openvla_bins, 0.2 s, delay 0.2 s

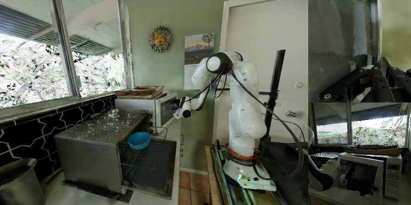R 260 60 1168, 1 -8 100, 100 5 -1, 10. Camera 477, -4 -97 -23

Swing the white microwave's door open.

144 131 112 129 142 132 0
